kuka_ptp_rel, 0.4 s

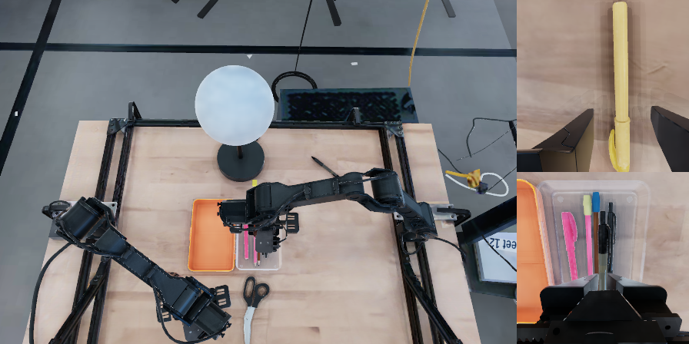R joints 2 128 105 -67 0 -88, -15 -18 72, 0 1 -100, 0 -100 -1, 9. L joints -35 118 79 -50 -1 44, -211 153 33, 1 -1 -100, -21 98 -1, 39. Camera -295 6 1051, 42 -1 -91, 1 -100 1

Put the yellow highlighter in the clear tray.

R: PTP_REL {A1 0.01, A2 1.76, A3 -4.59, A4 6.31, A5 -0.01, A6 0.02}
R: GRIP(0.0)
L: PTP_REL {A1 -0.22, A2 1.88, A3 -1.61, A4 3.18, A5 -0.16, A6 -0.31}
L: GRIP(0.0)
